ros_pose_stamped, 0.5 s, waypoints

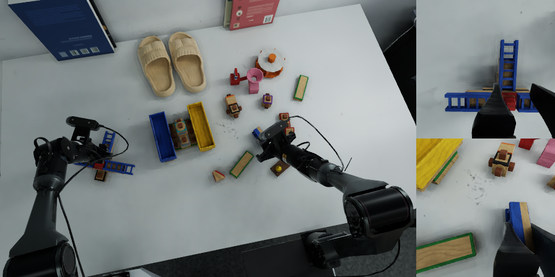R 354 -222 27, 65 29 -71, 40 -92 0, 23. L 396 296 87, 25 -11 -96, -37 -93 1, 47. Camera 118 13 930, 29 -6 -96, -19 -98 0
right_pose: {position: {x: 0.3537, y: -0.2224, z: 0.0274}, orientation: {x: -0.904, y: -0.189, z: -0.375, w: 0.081}}
right_gripper: {position: 0.0233}
left_pose: {position: {x: 0.3964, y: 0.2958, z: 0.0867}, orientation: {x: 0.973, y: -0.188, z: 0.133, w: 0.028}}
left_gripper: {position: 0.0466}

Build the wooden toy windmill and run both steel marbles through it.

right_pose: {position: {x: 0.3522, y: -0.2224, z: 0.0604}, orientation: {x: -0.904, y: -0.191, z: -0.374, w: 0.080}}
right_gripper: {position: 0.0105}
left_pose: {position: {x: 0.3964, y: 0.2956, z: 0.0866}, orientation: {x: 0.973, y: -0.189, z: 0.133, w: 0.029}}
left_gripper: {position: 0.0475}
